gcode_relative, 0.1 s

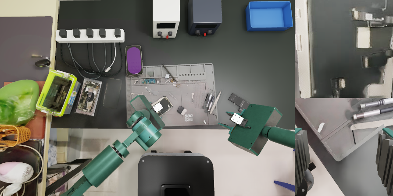R 429 -143 123, 22 33 -92, 82 -57 0, 45. L 466 134 16, 13 -20 -97, -82 -58 1, 72. Camera 421 140 814, 13 3 -99, 1 -100 -3

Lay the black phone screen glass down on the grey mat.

T1 G91 G1 X0.0 Y0.0 Z0.0 A0.0 B0.0 C0.0 S45.0
T2 G91 G1 X0.0 Y0.0 Z0.0 A0.0 B0.0 C-0.2 S79.7
